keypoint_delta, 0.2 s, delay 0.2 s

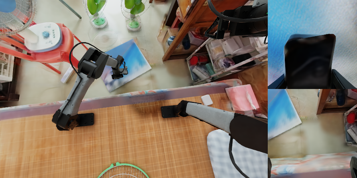R 318 253 260, -2 88 47, 100 -2 7, 98. L -124 851 311, -2 100 -3, 26 -3 -96, 47. Camera 920, 4 98 21, 100 -4 0

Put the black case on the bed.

L513374482510501519500498494
